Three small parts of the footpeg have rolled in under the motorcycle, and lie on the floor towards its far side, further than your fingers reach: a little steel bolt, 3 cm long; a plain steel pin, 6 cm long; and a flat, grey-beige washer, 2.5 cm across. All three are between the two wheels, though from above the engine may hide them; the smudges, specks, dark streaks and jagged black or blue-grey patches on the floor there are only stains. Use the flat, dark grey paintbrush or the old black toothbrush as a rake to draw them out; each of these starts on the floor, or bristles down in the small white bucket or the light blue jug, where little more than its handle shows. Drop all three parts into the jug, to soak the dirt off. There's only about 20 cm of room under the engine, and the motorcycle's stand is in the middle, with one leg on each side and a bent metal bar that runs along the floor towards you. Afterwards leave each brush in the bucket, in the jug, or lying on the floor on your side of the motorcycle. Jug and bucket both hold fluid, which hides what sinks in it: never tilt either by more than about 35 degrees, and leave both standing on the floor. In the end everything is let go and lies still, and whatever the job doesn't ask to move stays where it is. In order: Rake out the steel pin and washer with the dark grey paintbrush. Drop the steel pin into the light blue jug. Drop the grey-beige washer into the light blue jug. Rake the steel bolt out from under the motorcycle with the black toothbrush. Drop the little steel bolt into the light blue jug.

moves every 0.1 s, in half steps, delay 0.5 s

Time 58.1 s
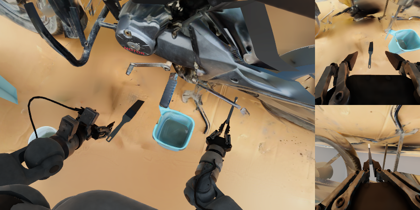C570 R570767331546531583411511545010e577696205 L456744331538572558584499446079e361650239

R552508595
R537504556
R521500517
R507504497
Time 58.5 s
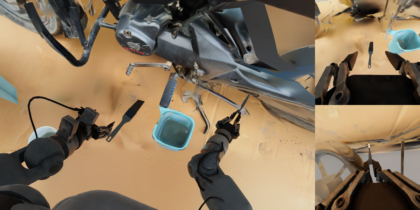C570 R583775345557531576420499560010e567699219 L456744331538572558584499446079e361650239

hold
hold
hold
R523504531503502501491
